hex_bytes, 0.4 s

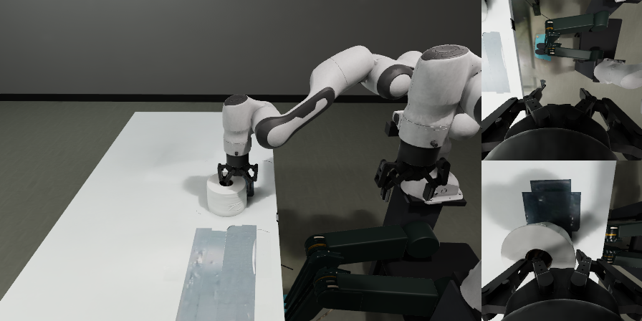R -20 723 937, 0 100 1, 100 0 -5, 63. L 368 498 598, 4 100 -1, 100 -4 -2, 85. Camera 802, -1 55 84, 100 2 0

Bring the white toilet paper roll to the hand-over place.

8018036AC80080080041B800800800800800800003
